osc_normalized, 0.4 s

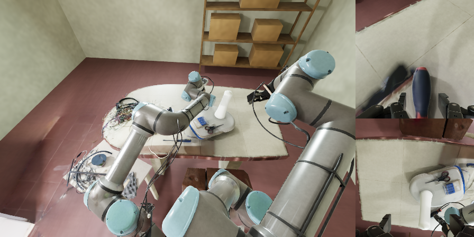R 371 -334 442, 48 -2 -88, 2 100 -1, 88. L 845 -194 50, 29 -33 -90, -75 -66 0, 52. Camera -126 39 940, 65 -1 -76, -5 -100 -3

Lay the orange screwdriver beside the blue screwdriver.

[0.000, 0.000, 0.000, 0.000, 0.000, 0.000, -1.00, 0.020, -0.026, -0.075, 0.000, 0.000, 0.000, -0.19]
